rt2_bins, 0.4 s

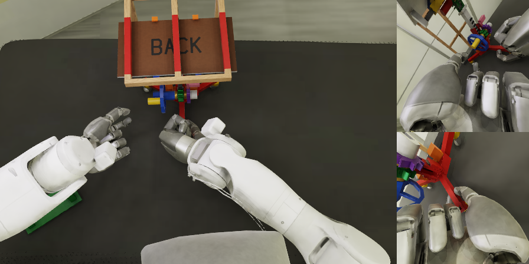R 524 85 40, 86 0 -51, 1 -100 1, 12, tips -45 -81 193, -43 -99 194, -28 -73 100, -8 -77 94, 10 -85 84. L 494 205 155, 70 -70 -15, -18 4 -98, 25, tips -49 75 194, -47 108 191, -28 77 99, -7 79 94, 11 85 83. Camera 170 35 1015, 32 1 -95, 2 -100 0

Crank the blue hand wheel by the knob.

0 128 128 128 128 128 128 255 128 128 128 128 128 128 128 128 128 128 128 128 128 128 128 125 133 129 128 128 128 179 128 128 128 128 128 128 128 128 128 128 128 128 128 128 128
